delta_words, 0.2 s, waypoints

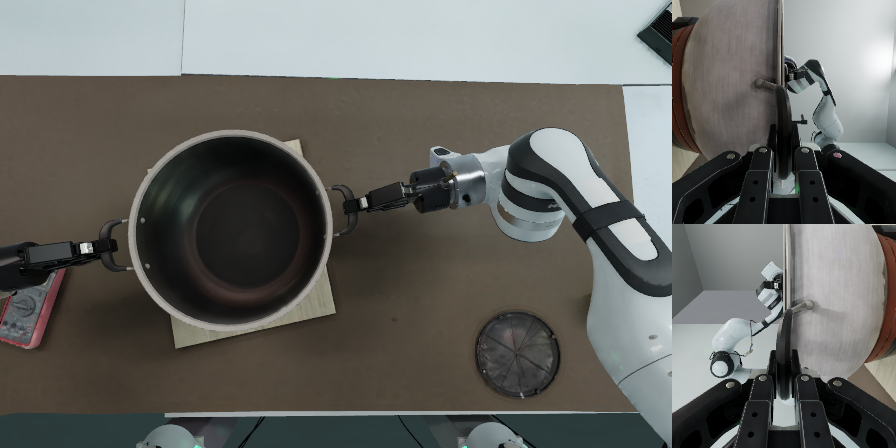R 38 612 104, -98 1 -22, 1 100 1, 14. L -369 611 37, 97 1 24, 2 -100 -1, 14. Camera 879, 2 99 12, 100 -2 0

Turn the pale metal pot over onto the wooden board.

R right 2 up 6 away 11 tipnear 1 cw 1 tipleft 1 close 13 L right 7 up 6 near 10 tipnear 1 cw 2 tipright 1 close 14
